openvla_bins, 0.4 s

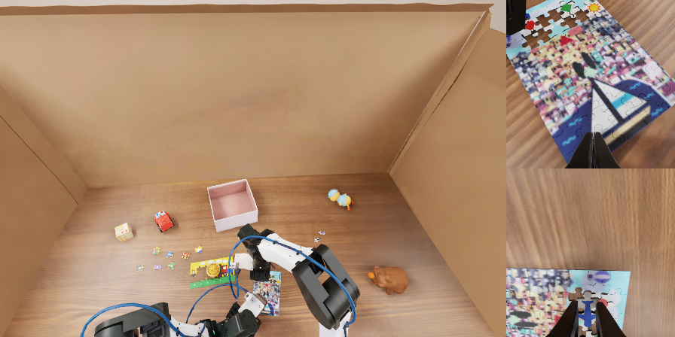R 23 390 842, -3 70 71, 11 -70 70, 13. L 7 483 777, 49 9 87, 74 48 -47, 2. Camera 909, -1 -70 -72

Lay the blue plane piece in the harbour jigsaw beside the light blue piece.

127 130 129 129 129 128 33 128 128 128 128 128 128 7
